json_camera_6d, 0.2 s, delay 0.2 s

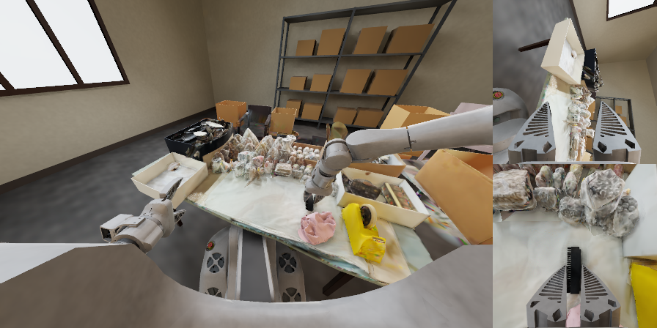R 323 184 699, 9 65 75, 95 18 -27, 33. L -240 116 505, -1 -23 97, 2 -97 -23, 119. Base. Camera 587, -1 -81 -58
{"right": {"position": [0.323, 0.184, 0.699], "rotation": [0.311, -0.735, 0.602, 0.946, 0.182, -0.267], "gripper": 0.033}, "left": {"position": [-0.240, 0.116, 0.505], "rotation": [-1.000, -0.018, -0.009, 0.020, -0.974, -0.227], "gripper": 0.119}, "base": [0.000, 0.000, 0.000]}

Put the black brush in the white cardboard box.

{"right": {"position": [0.325, 0.167, 0.686], "rotation": [0.311, -0.734, 0.604, 0.946, 0.182, -0.266], "gripper": 0.028}, "left": {"position": [-0.240, 0.116, 0.505], "rotation": [-1.000, -0.018, -0.009, 0.020, -0.974, -0.227], "gripper": 0.119}, "base": [0.000, 0.000, 0.000]}
